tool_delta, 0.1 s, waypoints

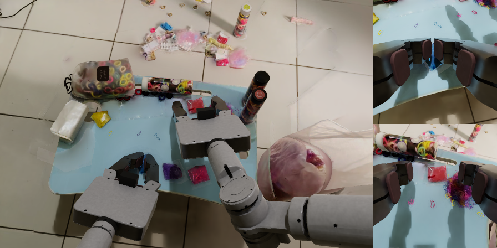R 74 828 396, -9 71 70, 99 0 12, 101. L -71 863 239, 19 69 69, 96 1 -27, 20. Base. Camera 884, 5 93 37, 100 -5 0

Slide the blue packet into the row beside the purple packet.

R500500500500500500501 L492519491500500500499 B500500500
